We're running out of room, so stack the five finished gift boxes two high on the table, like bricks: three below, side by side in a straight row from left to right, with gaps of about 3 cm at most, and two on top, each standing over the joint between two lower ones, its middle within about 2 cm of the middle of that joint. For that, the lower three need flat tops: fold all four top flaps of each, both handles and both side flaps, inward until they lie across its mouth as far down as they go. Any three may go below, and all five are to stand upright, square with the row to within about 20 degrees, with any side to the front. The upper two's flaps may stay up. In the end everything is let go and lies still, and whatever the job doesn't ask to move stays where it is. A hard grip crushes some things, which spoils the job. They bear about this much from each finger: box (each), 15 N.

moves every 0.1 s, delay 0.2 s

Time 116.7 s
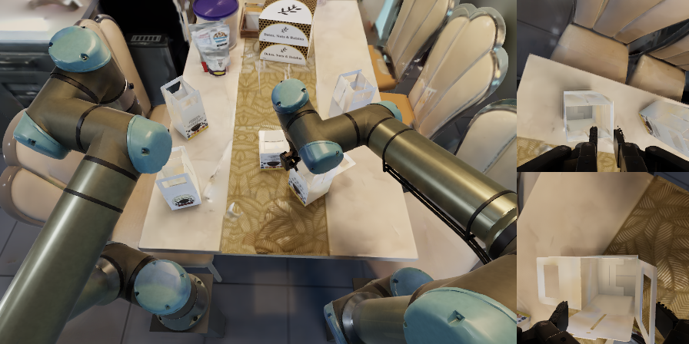C558 R536681379523596514418527449088 L426643371493596527477473593020

R512498508497500505500
R510498507498500504500
R505493503
R501488501
R499482499
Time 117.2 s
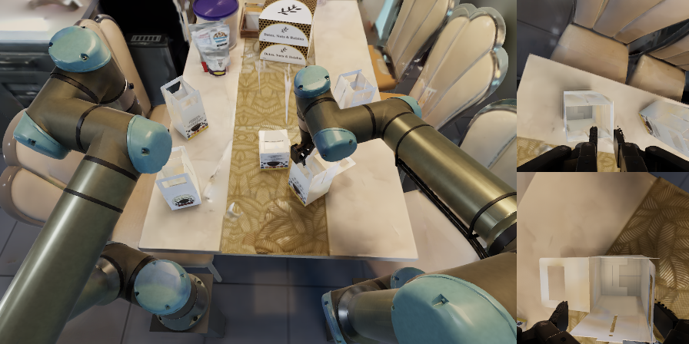C558 R540681382516598510417519448088 L426643371493596527477473593020

R498482499
R499482499
R498483499
R499484499
R499490499
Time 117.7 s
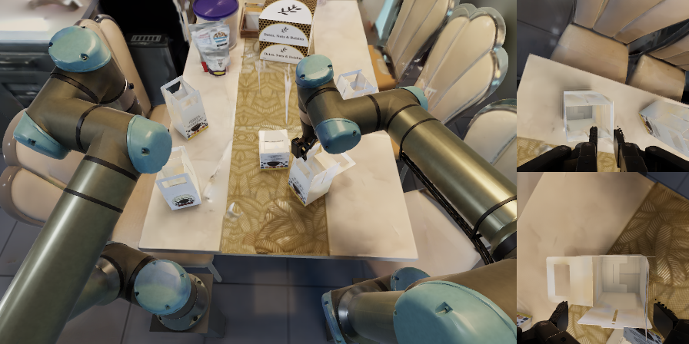C558 R540674381516598510417519448088 L426643371493596527477473593020

R500496499
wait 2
R502503501498499501500
R507512505493499503500
R515526510485498506500
R522537515478498511500
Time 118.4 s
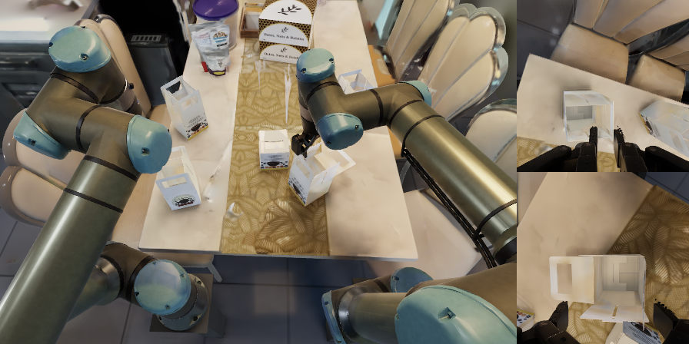C558 R540672382515599507417517447088 L426643371493596527477473593020

R529542518474498517500
R533542520474499524500
R535539522477501528500
R536535523482504531500
R536528524487506531500
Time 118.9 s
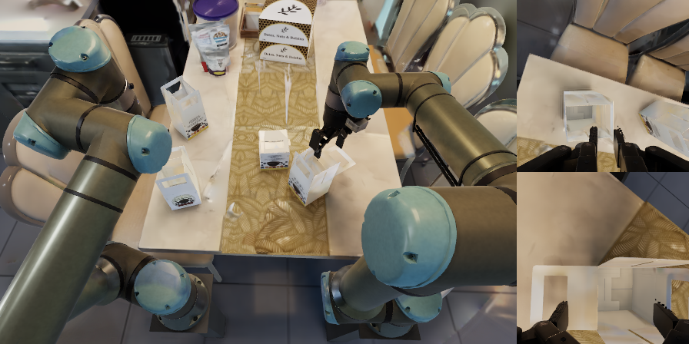C558 R553690389486595473420473447088 L426643371493596527477473593020

R534521523492507529500
R528514520495507523500
R519509513498505515500
R509504506499503507500
R502501501
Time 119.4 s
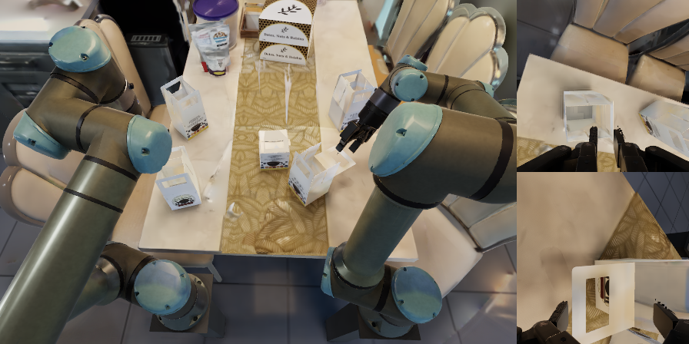C558 R567699397447577466434437459088 L426643371493596527477473593020

hold
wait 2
L503509502
L509531504
L516558505
L519574502
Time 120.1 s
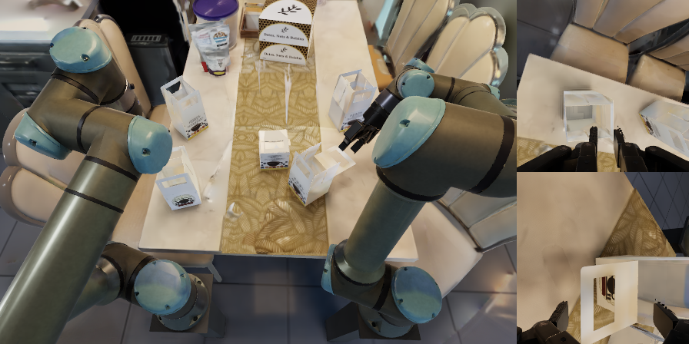C558 R568699398445576466435435460088 L427647372493596526477473593020

L518572499
L512553497
L506526498
L501506499
hold
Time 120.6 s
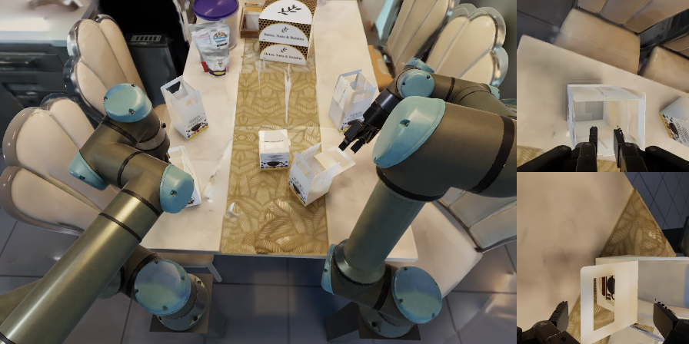C558 R568699398445576466435435460088 L433673371493596526477473593020

hold
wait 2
R497504498 L500500500501500500540
R493509497 L500500500500500500540
R490512495 L500500500500500500540
R489513495 L500500500500500500540
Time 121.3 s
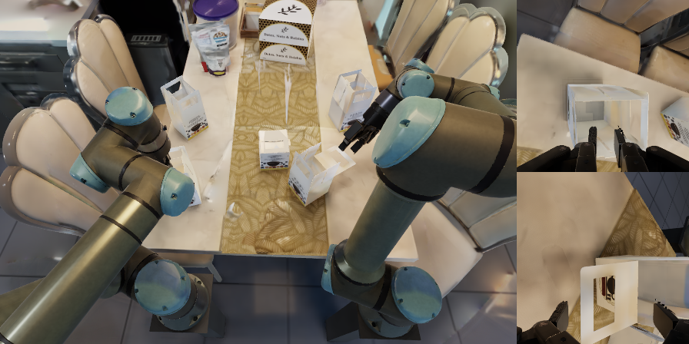C558 R567700397445576466435435460088 L433673371493596527477472593035

R489513495 L500500500500500500539
R490510496 L500501500500500500526
R493500497500500499500 L500501500500500500513
R495491497501500498500
R496485497
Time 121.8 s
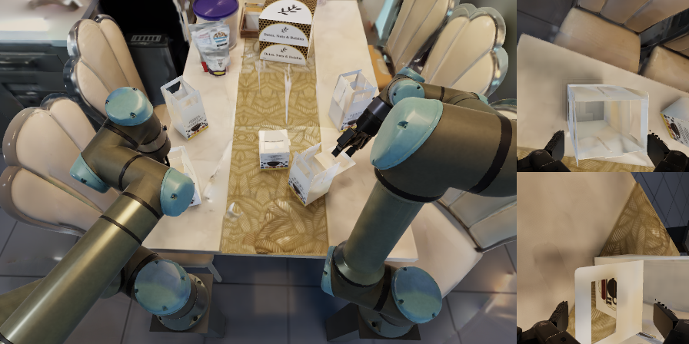C558 R562705395445576466435435460088 L433673371493596527477472593087

R496484497502499498500
R496485497502499497500
R496484498503500496500
R496483498503500496500
R496483498503500496500
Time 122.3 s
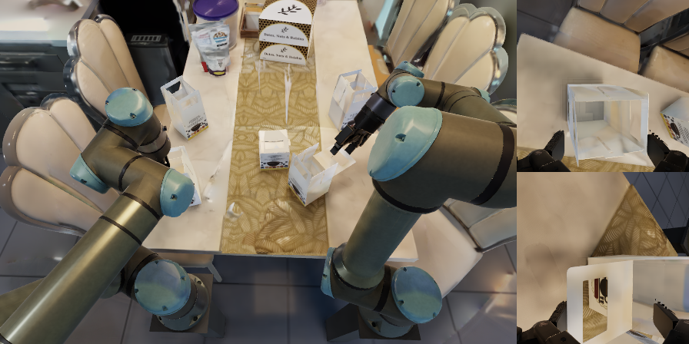C558 R561698394449579468432439458088 L433673371493596527477472593087

R496484497503499496500
R497487498502500497500
R495488497503500496500
R493489496503500495500
R491488494505500494500
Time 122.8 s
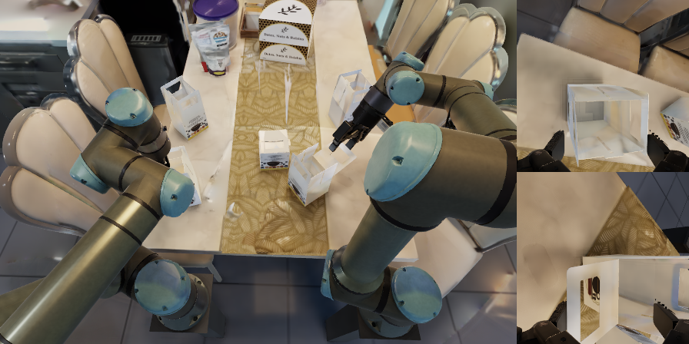C558 R559692393453583470429444457088 L433673371493596527477472593087

R492488494504500494500
R491488494504500494500
R491488494504499494500
R491488494505499494500
R491490493504500494500
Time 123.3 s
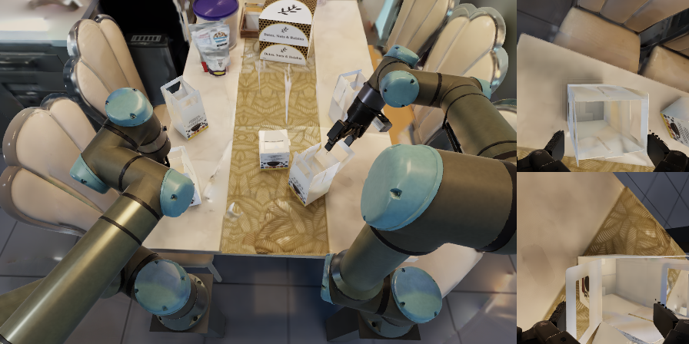C558 R555687391461589475424454453088 L433673371493596527477472593087

R490492493504500495500
R490494493503500496500
R491495494503500496500
R492495495502500496500
R493496495503500496500
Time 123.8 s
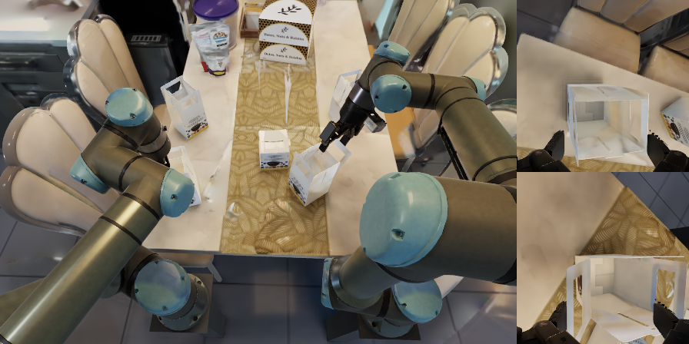C558 R551683388468593480421462451088 L433673371493596527477472593087

R493496495503500497500
R494497496502500498500
R495498497501500498500
R495498497
R495498497
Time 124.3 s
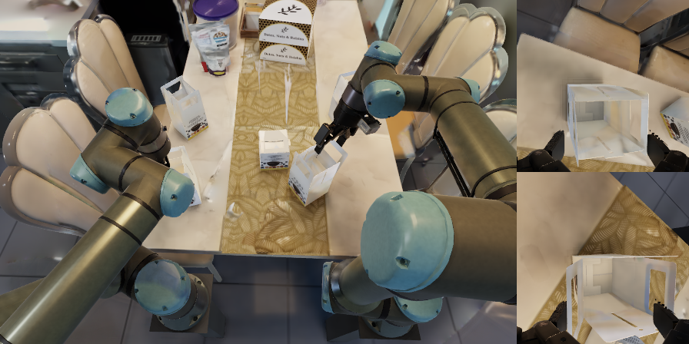C558 R548682386472594483420467450088 L433673371493596527477472593087

R495499497501499499500
R496499497
R496499497
R497499497501500499500
R497500497
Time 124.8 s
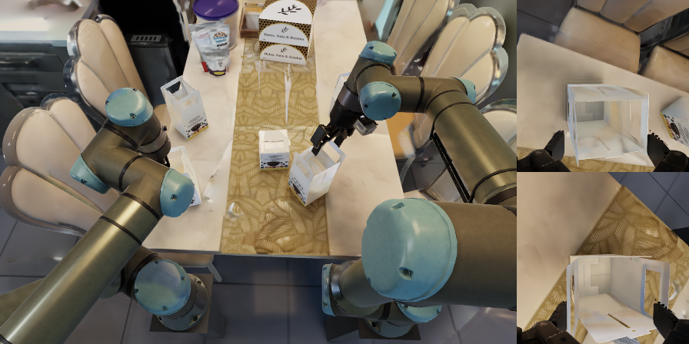C558 R546681385474595483419469450088 L433673371493596527477472593087

R498499498
R498499499
R497499499501500499500
R497499498
R497499498
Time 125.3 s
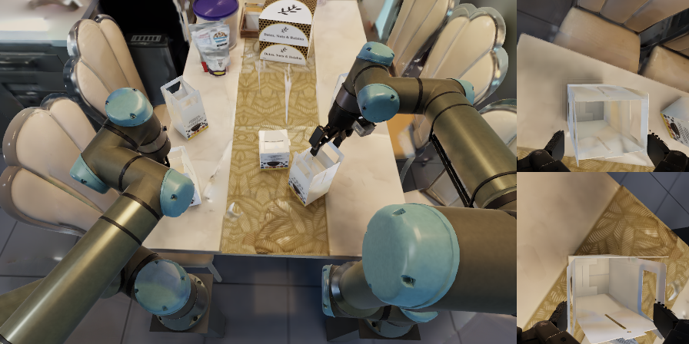C558 R545681384474595484419470450088 L433673371493596527477472593087

R498499498
R498500498
R498500498501500499500
R497500498
R497499499
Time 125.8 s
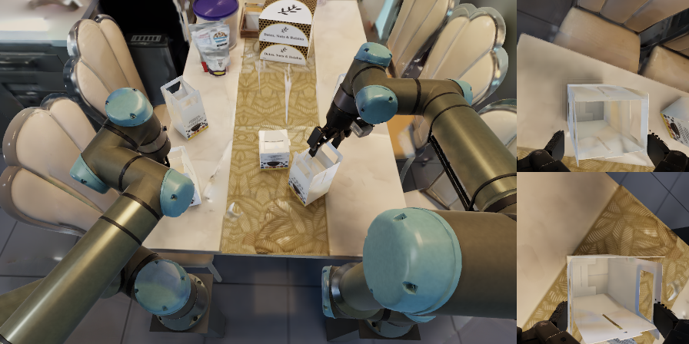C558 R544681384475596485419471450088 L433673371493596527477472593087

R498499499
hold
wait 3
R500500498 L500506500
R500500497 L500512500
R501500497 L500517500
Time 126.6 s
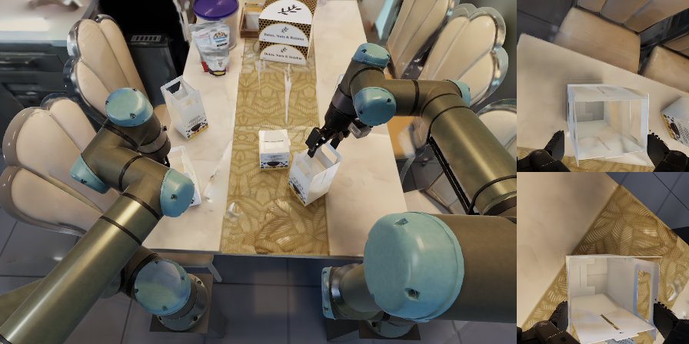C558 R543681383476596485419472449088 L433674371493596527477472593087

R501500497 L500516500500499500500
R501500497 L500517500
R501500497 L500514500
R497500496 L498509506
R493500494 L497503512
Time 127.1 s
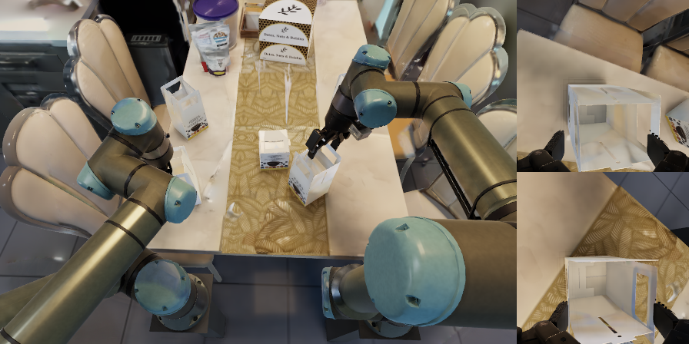C558 R543681382476596485418472449088 L433681371493596527476472593087

R490500492 L495500516
R490500493 L496499516
R490500493 L495499516
R489500493 L495500517
R492500495 L496500513
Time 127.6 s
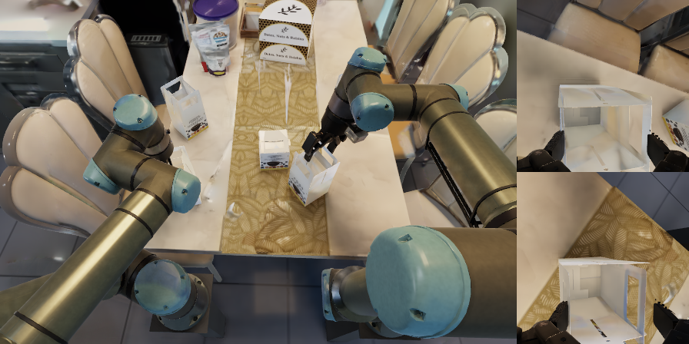C558 R539681379476596485419472449088 L431681377493596527476472593087

R495506497504500494500 L498506507494500498500
R498512499507500489500 L499512503488500496500
R498514498508500487500 L499514502486499496500
R504512502509500487473 L501512496484500495473
R508511506511500485473 L503510490482500495473
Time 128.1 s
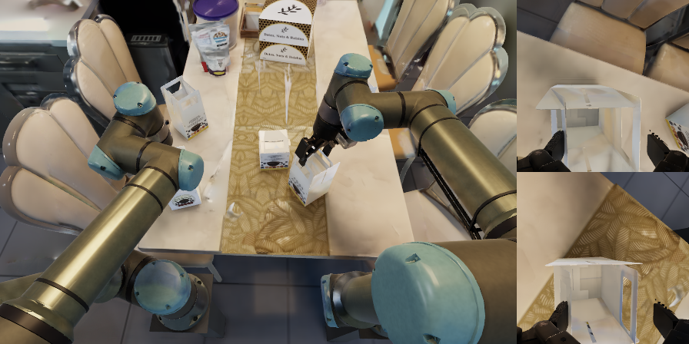C558 R537684378486599491416484448088 L430685381496599516475483595087

R508507505508500489474 L503507492486500496474
R507506505504500495467 L503506493494500498469
R507506504500500500478 L502505492500500500478
R506507504500499500460 L502506493500500500461
R503507502499500500475 L501505497500500500478
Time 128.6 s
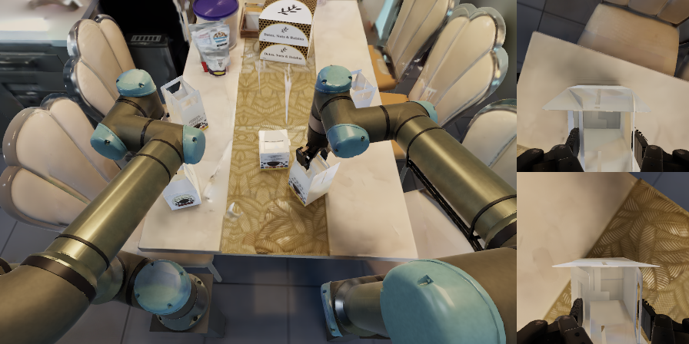C558 R540687380500600501415500447046 L431688377500600500475500597042

R501507501500500500482 L500506501500500500483
R500508500500500500495 L500507500
R500511500 L500511500
R500514500 L500515500
R500518500 L500518500
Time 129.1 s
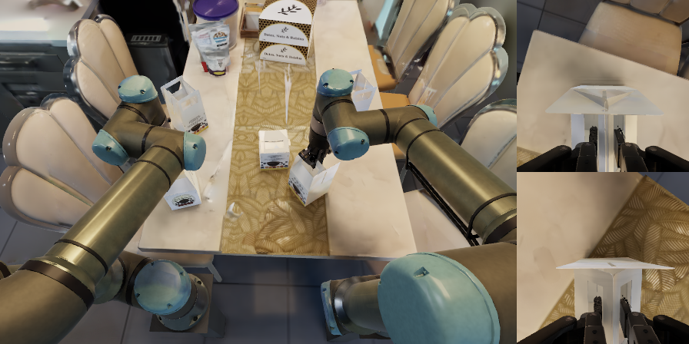C558 R541690380500600500415500447021 L432691377500600500475500597020

R500517500 L500517500
R500516500 L500515500
R500514500 L500514500
R500511500 L500510500
R500508500 L500508500
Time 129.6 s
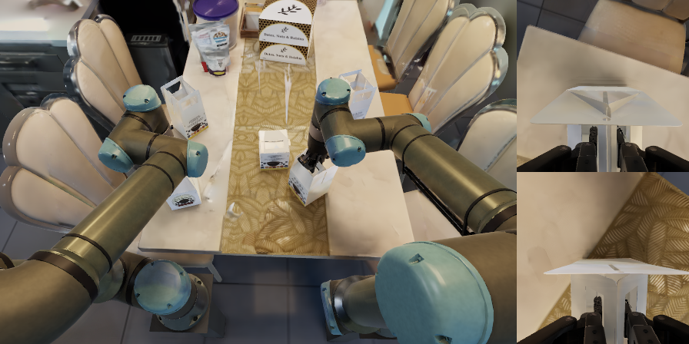C558 R541697380500600500415500447021 L432698377500600500475500597020

R500506500 L500506500
R500505500 L500505500
R500504500 L500503500
R500503500
R500502499 L500502499
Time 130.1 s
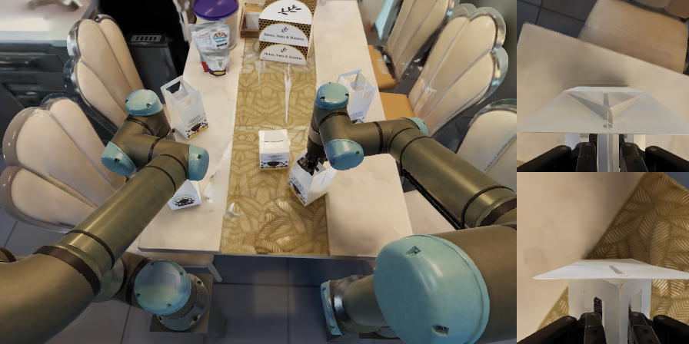C558 R541700380500600500415500447021 L432700377500600500475500597020

R500502500500500500490 L500502499500500500491
R500502500500500500490 L500502500500500500491
R500501500500500500490 L500500501500500500491
hold
R500494500 L500493500
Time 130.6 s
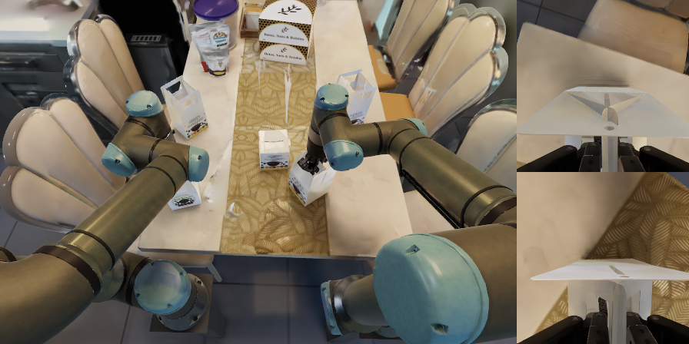C558 R541700380500600500415500447011 L432701376500600500475500597011

R500488500 L500488500
R500482501 L500483500
R500482500 L500483501
R500482501 L500482501
R500488500 L500488501
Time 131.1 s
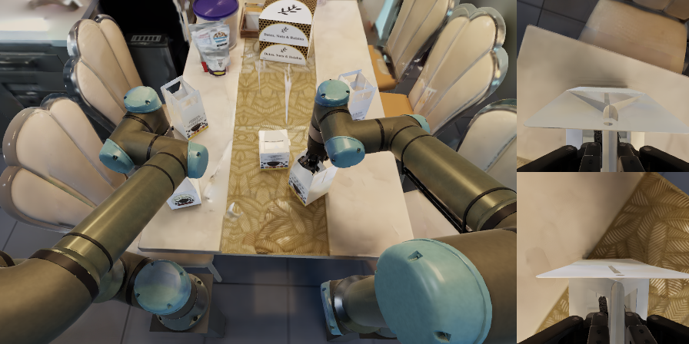C558 R541696380500600500415500447011 L432696376500600500475500597011

R500494501 L500494500
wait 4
L500500501500499500500
L502499503500497500500
L505498507500494500500
L509498511500490500500
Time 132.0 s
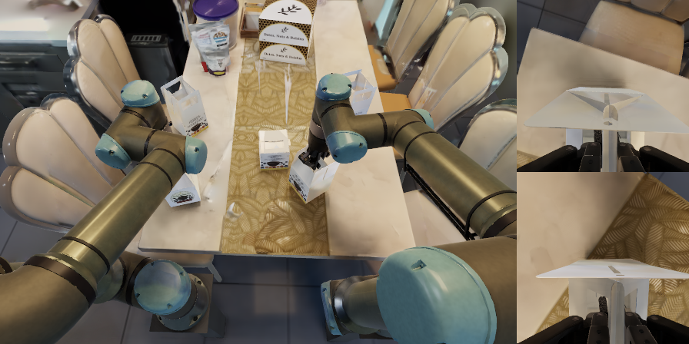C558 R541693380500600500415500447011 L432693377500600500474500596011

L512498515500487500500
L515498518500485500500
L517497520500483500500
L520497522500480500500
L522497524500478500500
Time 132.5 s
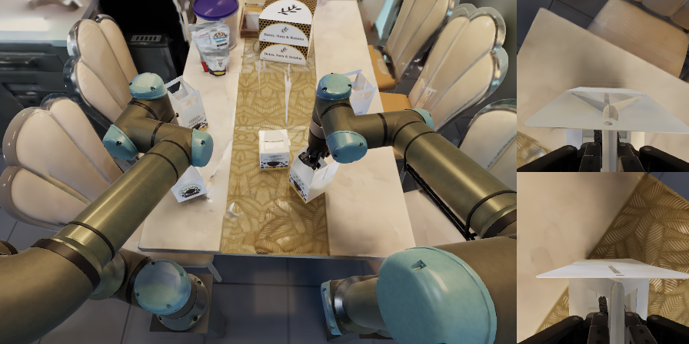C558 R541693380500600500415500447011 L437692383500600500455500589011

L525498526500477500500
L527499526500476500500
L529499526500475500500
L530500526500474500500
L531501526500474500500
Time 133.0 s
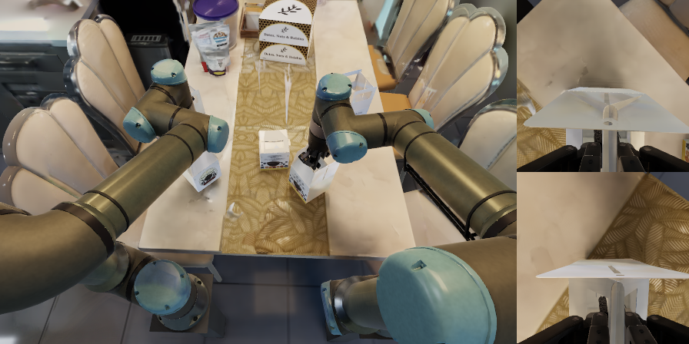C558 R541693380500600500415500447011 L449691394500600500426500567011

L531502525500475500500
L531502524500476500500
L531503523500476500500
L531504521500477500500
L529504519500478500500
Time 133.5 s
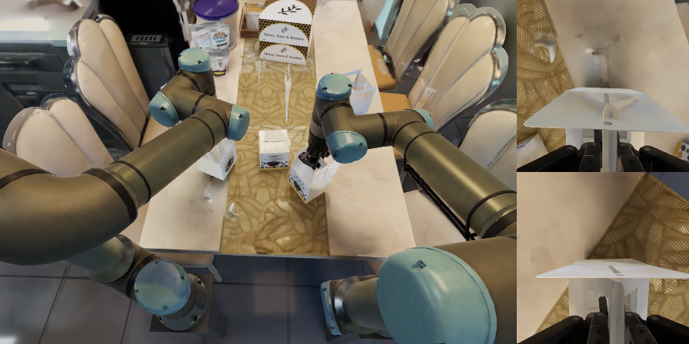C558 R541693380500600500415500447011 L463691404500600500406500534011

L527504517500481500500
L524504515500483500500
L522504512500485500500
L518503509500488500500
L513503507500491500500
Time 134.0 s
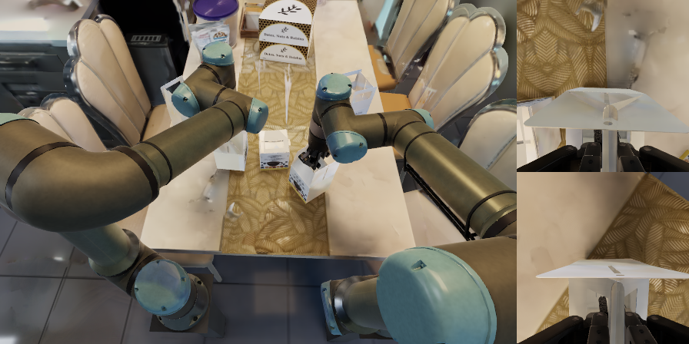C558 R541693380500600500415500447011 L475693411500600500400500505011

L508502504500495500500
L504501502
hold
hold
hold
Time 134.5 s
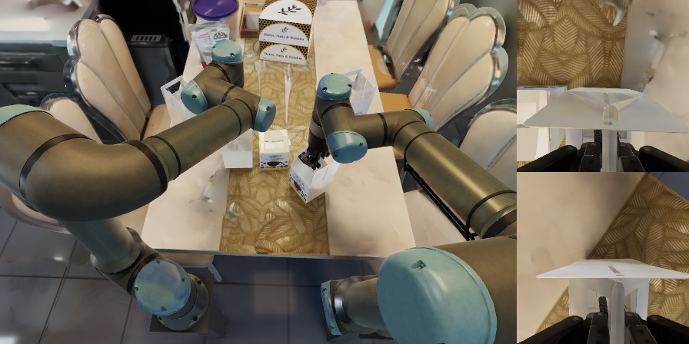C558 R541693380500600500415500447011 L479693413500600500400500496011

hold
R510501507500503500500
R529502521500509500500
R538503526500511500500
R526502518499508500500
R508502505
hold
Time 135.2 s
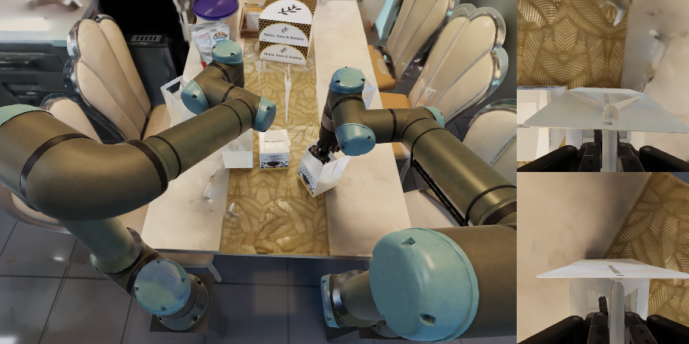C558 R551693387500600500410500456011 L479693413500600500400500496011

R500502499
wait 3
R498500506500502500500
R493497522500509500500
R486495543500518500500
R480496559500525500500
